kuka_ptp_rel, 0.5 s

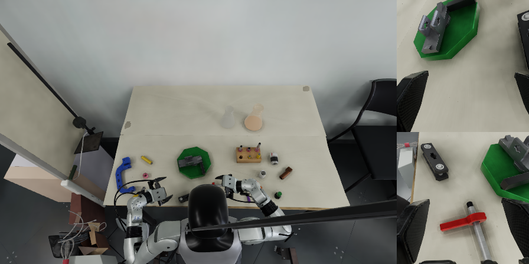R joints -13 -51 12 -32 24 30 57, 215 -50 79, 18 86 -47, 98 -16 8, 69. L joints 17 45 24 -24 -11 -8 -58, 221 180 73, 52 -68 -52, -84 -30 -45, 83. Camera -96 17 1053, 53 1 -85, -3 -100 -3

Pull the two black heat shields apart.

R: PTP_REL {A1 -25.47, A2 10.63, A3 21.71, A4 8.80, A5 -6.41, A6 9.33, A7 5.56}
R: GRIP(44.4)
L: PTP_REL {A1 3.19, A2 -2.00, A3 3.68, A4 -4.15, A5 12.49, A6 -12.15, A7 4.99}
